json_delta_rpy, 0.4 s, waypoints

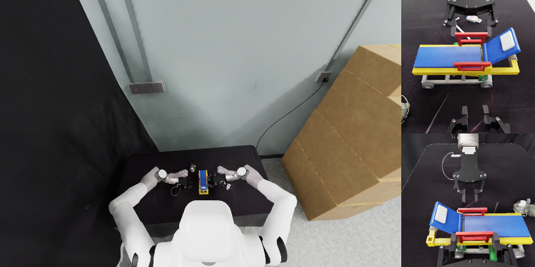R 457 -60 88, 6 91 -41, 100 -5 3, 57. L 460 85 49, -1 -77 -64, -100 1 0, 24. Camera -58 14 1181, 67 -3 -74, -7 -100 -3

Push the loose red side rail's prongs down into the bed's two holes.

{"right": {"position": {"x": -0.1, "y": 1.3, "z": -3.3}, "rotation": {"roll": 0.1, "pitch": 0.2, "yaw": 0.1}, "grip": 0.64}, "left": {"position": {"x": 0.3, "y": 0.2, "z": 0.0}, "grip": 0.33}}
